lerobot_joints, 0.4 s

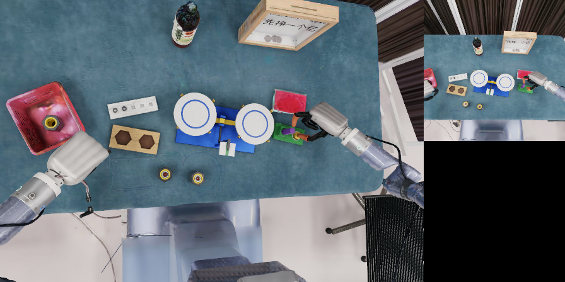R joints 49 -74 -9 -59 -105 52 55, 418 -236 87, -35 60 -72, 87 50 0, 26, tips -13 97 121, -27 125 139, -29 76 89, -43 78 74, -58 79 61. L joints 1 -74 -71 -72 29 -51 98, 333 342 141, -25 -25 -93, 71 -71 0, 5, tips 3 100 110, 25 107 138, 23 80 76, 40 82 68, 57 81 60. Camera 350 246 894, 5 -25 -97, -3 -97 25
{"right_j1.pos": 49.5, "right_j2.pos": -74.3, "right_j3.pos": -8.7, "right_j4.pos": -58.9, "right_j5.pos": -105.0, "right_j6.pos": 52.4, "right_j7.pos": 55.0, "right_grip.pos": 25, "right_thumb_x.pos": -12.9, "right_thumb_y.pos": 97.4, "right_thumb_z.pos": 121.0, "right_index_x.pos": -26.5, "right_index_y.pos": 125.1, "right_index_z.pos": 138.6, "right_middle_x.pos": -29.3, "right_middle_y.pos": 75.8, "right_middle_z.pos": 89.5, "right_ring_x.pos": -42.8, "right_ring_y.pos": 77.5, "right_ring_z.pos": 73.5, "right_little_x.pos": -57.8, "right_little_y.pos": 78.7, "right_little_z.pos": 61.2, "left_j1.pos": 0.7, "left_j2.pos": -74.1, "left_j3.pos": -71.5, "left_j4.pos": -72.2, "left_j5.pos": 29.0, "left_j6.pos": -51.5, "left_j7.pos": 97.8, "left_grip.pos": 4, "left_thumb_x.pos": 2.8, "left_thumb_y.pos": 99.8, "left_thumb_z.pos": 109.9, "left_index_x.pos": 24.7, "left_index_y.pos": 107.3, "left_index_z.pos": 138.0, "left_middle_x.pos": 23.4, "left_middle_y.pos": 80.4, "left_middle_z.pos": 76.4, "left_ring_x.pos": 39.9, "left_ring_y.pos": 81.6, "left_ring_z.pos": 68.3, "left_little_x.pos": 56.7, "left_little_y.pos": 80.7, "left_little_z.pos": 60.1}

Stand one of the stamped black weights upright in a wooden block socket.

{"right_j1.pos": 47.3, "right_j2.pos": -63.6, "right_j3.pos": -9.9, "right_j4.pos": -67.5, "right_j5.pos": -107.8, "right_j6.pos": 55.6, "right_j7.pos": 46.5, "right_grip.pos": 31, "right_thumb_x.pos": -12.7, "right_thumb_y.pos": 97.7, "right_thumb_z.pos": 120.5, "right_index_x.pos": -26.5, "right_index_y.pos": 124.6, "right_index_z.pos": 138.5, "right_middle_x.pos": -29.3, "right_middle_y.pos": 75.8, "right_middle_z.pos": 89.5, "right_ring_x.pos": -42.8, "right_ring_y.pos": 77.5, "right_ring_z.pos": 73.5, "right_little_x.pos": -57.8, "right_little_y.pos": 78.7, "right_little_z.pos": 61.2, "left_j1.pos": -3.1, "left_j2.pos": -77.7, "left_j3.pos": -66.8, "left_j4.pos": -71.2, "left_j5.pos": 27.8, "left_j6.pos": -50.1, "left_j7.pos": 91.0, "left_grip.pos": 24, "left_thumb_x.pos": 4.7, "left_thumb_y.pos": 97.0, "left_thumb_z.pos": 116.3, "left_index_x.pos": 25.4, "left_index_y.pos": 113.6, "left_index_z.pos": 140.8, "left_middle_x.pos": 23.4, "left_middle_y.pos": 80.4, "left_middle_z.pos": 76.4, "left_ring_x.pos": 39.9, "left_ring_y.pos": 81.6, "left_ring_z.pos": 68.3, "left_little_x.pos": 56.7, "left_little_y.pos": 80.7, "left_little_z.pos": 60.1}
